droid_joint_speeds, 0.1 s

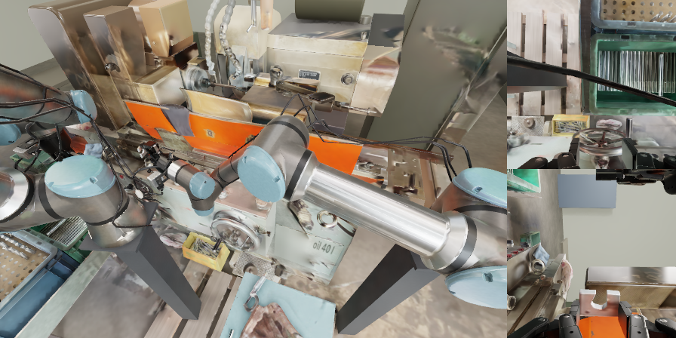R joints 157 -9 57 -229 -99 90, 288 467 340, 54 84 0, 0 0 100, 46. L joints 112 -115 153 -128 -90 38, 163 643 347, 0 0 -100, 28 96 0, 48. Camera -330 1 887, 70 8 -71, 8 -100 -4

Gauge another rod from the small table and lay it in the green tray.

[0.00, 0.00, 0.00, 0.00, 0.00, 0.00, 0.94, -1.07, -0.76, -0.16, 0.92, 0.00, -1.07, 0.45]
